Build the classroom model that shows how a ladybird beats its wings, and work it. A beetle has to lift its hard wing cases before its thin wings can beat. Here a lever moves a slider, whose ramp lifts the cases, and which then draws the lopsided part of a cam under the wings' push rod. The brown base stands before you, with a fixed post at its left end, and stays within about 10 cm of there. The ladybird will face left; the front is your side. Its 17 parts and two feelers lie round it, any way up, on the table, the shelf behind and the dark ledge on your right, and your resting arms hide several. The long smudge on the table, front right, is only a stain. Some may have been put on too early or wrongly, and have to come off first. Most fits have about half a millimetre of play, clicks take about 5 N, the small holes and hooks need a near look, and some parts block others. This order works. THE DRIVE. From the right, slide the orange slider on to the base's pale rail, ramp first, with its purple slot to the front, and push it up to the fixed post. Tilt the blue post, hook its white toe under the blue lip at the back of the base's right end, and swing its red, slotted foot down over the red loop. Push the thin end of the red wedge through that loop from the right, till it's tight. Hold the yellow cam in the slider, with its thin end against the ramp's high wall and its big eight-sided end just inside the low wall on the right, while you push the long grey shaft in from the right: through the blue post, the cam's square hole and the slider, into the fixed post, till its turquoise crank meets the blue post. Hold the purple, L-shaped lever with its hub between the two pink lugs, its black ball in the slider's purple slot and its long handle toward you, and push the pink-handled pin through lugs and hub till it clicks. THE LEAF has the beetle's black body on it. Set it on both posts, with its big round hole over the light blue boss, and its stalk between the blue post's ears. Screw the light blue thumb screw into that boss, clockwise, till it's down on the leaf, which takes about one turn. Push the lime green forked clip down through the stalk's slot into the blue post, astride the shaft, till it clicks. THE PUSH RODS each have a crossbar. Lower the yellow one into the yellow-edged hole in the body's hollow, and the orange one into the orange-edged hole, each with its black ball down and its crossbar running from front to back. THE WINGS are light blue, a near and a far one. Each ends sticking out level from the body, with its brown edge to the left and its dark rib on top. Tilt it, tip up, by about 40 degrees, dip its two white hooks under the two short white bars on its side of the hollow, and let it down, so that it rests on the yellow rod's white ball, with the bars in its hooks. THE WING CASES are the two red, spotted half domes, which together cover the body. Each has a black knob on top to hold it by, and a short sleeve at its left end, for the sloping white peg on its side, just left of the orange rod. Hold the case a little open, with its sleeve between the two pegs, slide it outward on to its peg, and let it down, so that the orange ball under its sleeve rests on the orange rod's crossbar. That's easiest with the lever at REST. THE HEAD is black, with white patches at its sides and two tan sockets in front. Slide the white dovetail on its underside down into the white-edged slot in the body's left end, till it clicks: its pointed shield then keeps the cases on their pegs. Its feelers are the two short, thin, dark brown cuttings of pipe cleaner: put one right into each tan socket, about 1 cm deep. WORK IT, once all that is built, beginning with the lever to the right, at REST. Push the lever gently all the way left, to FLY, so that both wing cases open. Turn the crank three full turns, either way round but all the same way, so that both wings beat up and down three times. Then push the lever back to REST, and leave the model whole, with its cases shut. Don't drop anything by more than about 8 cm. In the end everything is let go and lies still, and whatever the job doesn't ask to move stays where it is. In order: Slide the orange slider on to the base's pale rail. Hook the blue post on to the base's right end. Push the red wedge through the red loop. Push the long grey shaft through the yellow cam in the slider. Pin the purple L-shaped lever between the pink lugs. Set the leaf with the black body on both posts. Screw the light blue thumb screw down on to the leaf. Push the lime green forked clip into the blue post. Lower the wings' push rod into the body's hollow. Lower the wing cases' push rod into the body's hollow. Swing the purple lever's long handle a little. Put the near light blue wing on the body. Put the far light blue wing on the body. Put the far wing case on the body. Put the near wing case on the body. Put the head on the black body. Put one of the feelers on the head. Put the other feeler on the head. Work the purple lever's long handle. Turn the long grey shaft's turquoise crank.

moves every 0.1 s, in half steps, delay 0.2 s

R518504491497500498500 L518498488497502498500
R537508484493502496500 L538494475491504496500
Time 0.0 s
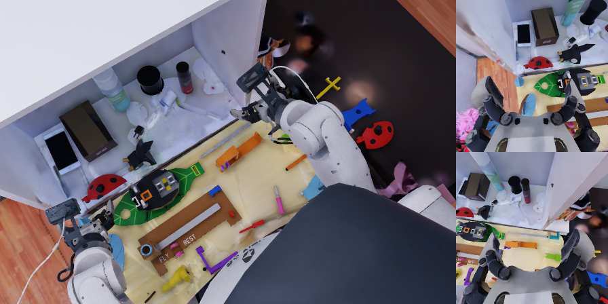C573 R509722360445559559573500569127e587716265 L405744288461559571588501548127e474706177

R556512477491504492500 L557492466484508494500
R563512475489504491500 L561490463483510493500
R556510477489504491500 L554490466486508493500
R558510478491504489500 L556488467486508493500
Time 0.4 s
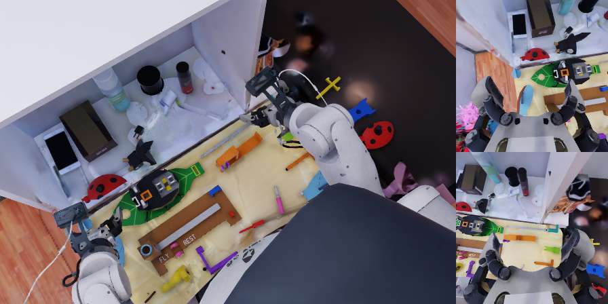C573 R516725356448565556574501568127e591715262 L413743283465566566589502545127e476705173

R561512473491504489500e546486490 L561490463483510493500
R564512473488506489500e552482491 L563488463483510493500
R567514472486506488460 L564488461481510492500
R566512474489504488460 L564488461481510492500
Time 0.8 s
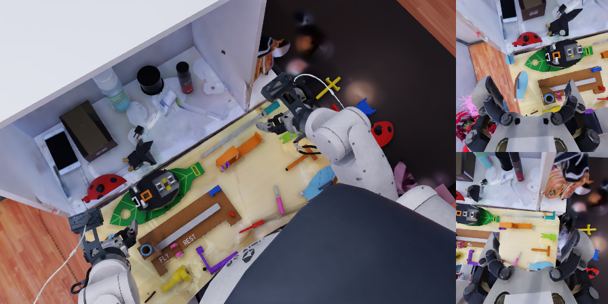C573 R528727350454572552576501565127e597713259 L424742275472576559592502540127e478703168

R566512474489504488460 L562488465483510493500
R567512472488504489460e564468495 L561490463484510492500
R569512472486506488461e575458500 L561490463484510492500
R567514475488504485475 L557490466483510493500
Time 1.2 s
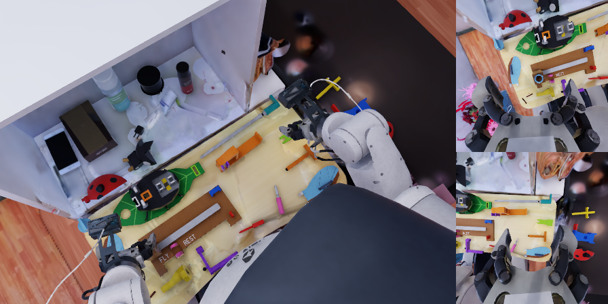C573 R541730345462580545578502563077e605710256 L437740267481585550594502533127e480701164

R559512477491504489490 L546490475489508495500
R551510478491504492500e550462493 L533492483495504497500e489492483
R542508480491504492500e557456502 L523496484494502498500e487492484
R538506487494500491500 L521498487494504498500
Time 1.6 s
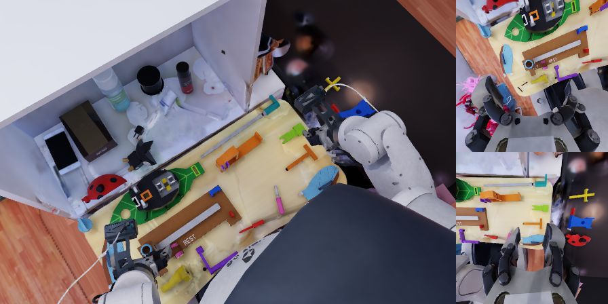C573 R553733339469587539580501560046e615704255 L447739261487590542596501528127e481700162

R526504491 L514498493
R520504492498502496500e537466503 L507498497
R517504492e544458510
R517502492 Le481498492
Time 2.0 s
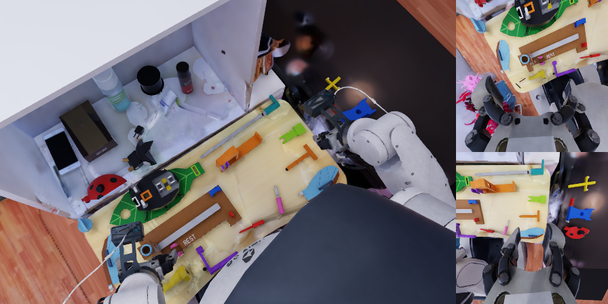C573 R559734337473589536581501559046e622698254 L450738259489591540596501526127e480699160

R516502494498500496500 Le477496492
R513502494e529466510
R513502494498500499500e537458513
R516504494
